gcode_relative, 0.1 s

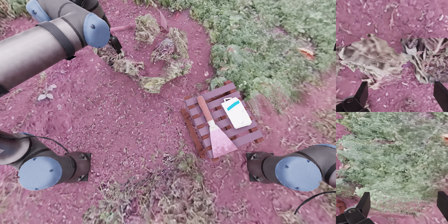R 375 -539 411, 46 0 -89, -2 -100 -1, 88. L 563 268 193, 0 0 -100, 65 76 0, 87. Camera 86 -6 760, 26 1 -97, 0 -100 -1

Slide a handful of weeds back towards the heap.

T2 G91 G1 X2.5 Y23.0 Z-7.0 A0.0 B0.0 C-3.0 S87.5
